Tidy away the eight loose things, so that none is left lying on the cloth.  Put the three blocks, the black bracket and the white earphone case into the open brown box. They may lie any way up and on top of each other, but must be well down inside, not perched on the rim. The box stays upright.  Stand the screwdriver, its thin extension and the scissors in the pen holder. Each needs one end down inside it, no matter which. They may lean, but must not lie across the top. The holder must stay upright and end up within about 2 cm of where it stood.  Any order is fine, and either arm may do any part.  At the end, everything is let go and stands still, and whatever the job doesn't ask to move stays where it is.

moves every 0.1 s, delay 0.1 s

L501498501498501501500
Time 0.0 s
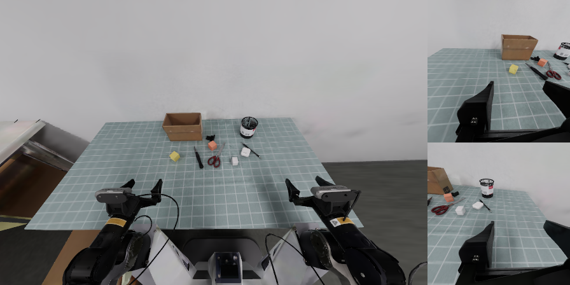C552 R580607296498538593600492506100 L436610295501537593600498499100

L502495503495502501500
L504492507491503502500
L505487510489504503500
L507487516486506504493
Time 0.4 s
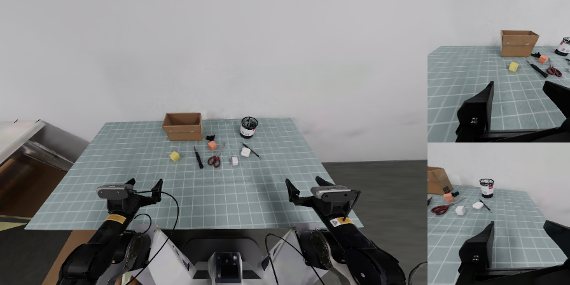C552 R580607296498538593600492506100 L437609297502546589600500497100

L509489520484507505493
L510494525481509506488
L511498527480510507492
L511502530480511506488
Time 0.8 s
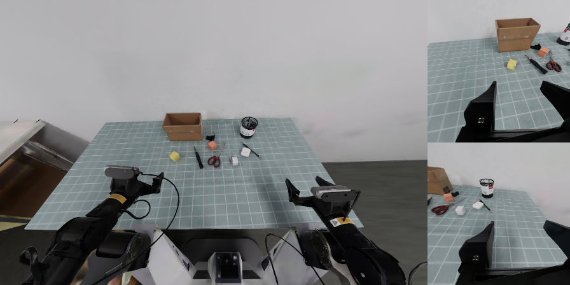C552 R580607296498538593600492506100 L439607302505561579599505489088

L511506531479510505491
L510509533479510505488
L510510533479510505492
L509512534479510505490
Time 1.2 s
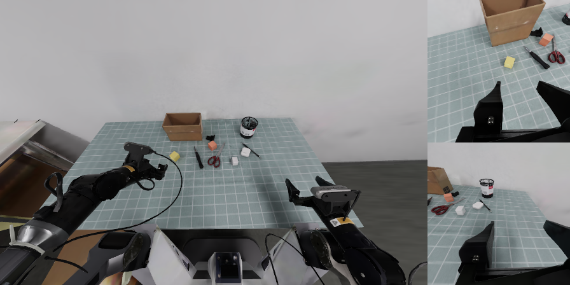C552 R580607296498538593600492506100 L442610314509581558596508475070

L509514534479511505493
L509515531480511505500
L508513527483510504500
L506510520486508503500
